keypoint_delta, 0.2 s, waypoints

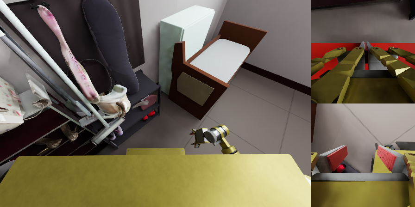R 294 885 237, -17 98 13, -2 13 -99, 70. L -518 1131 -44, -27 90 33, 79 1 62, 0. Base. Camera 597, 0 83 55, 100 0 0

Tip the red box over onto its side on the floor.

R500500500500499505500500496 L498500503499500500499500500 B500500500
